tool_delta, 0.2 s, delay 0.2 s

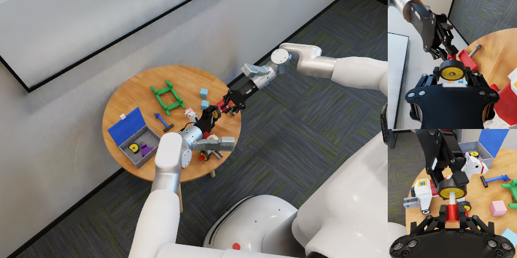R 122 793 551, -76 47 -46, -52 0 85, 15. L 78 789 521, 52 35 78, 4 90 -43, 43. Camera 932, 0 86 50, 100 0 0

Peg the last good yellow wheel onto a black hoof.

R508500509500500500485 L500500500500500500457
